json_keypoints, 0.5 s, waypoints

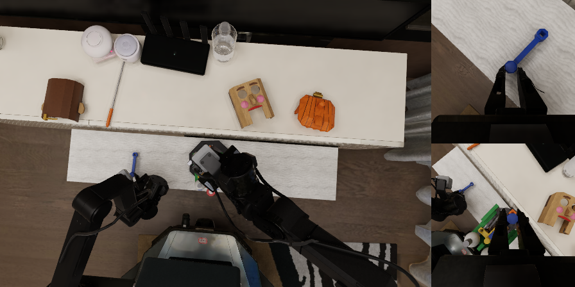R 387 -11 237, 47 56 -68, 76 -65 -1, 13. L 288 258 -87, 44 51 -74, 69 -72 -9, 18. Camera 384 -34 870, 5 1 -100, 8 -100 -1
{"right": {"points": [330.6, -78.4, 319.0, 374.8, -0.7, 237.3, 399.8, -22.0, 237.1]}, "left": {"points": [235.6, 196.7, 1.5, 301.4, 243.9, -89.1, 275.1, 271.5, -85.8]}}

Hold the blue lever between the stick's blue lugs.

{"right": {"points": [330.4, -78.4, 318.9, 379.5, -4.9, 237.2, 394.7, -17.8, 237.1]}, "left": {"points": [267.7, 172.4, 53.7, 330.4, 178.2, -48.9, 326.2, 197.8, -48.4]}}
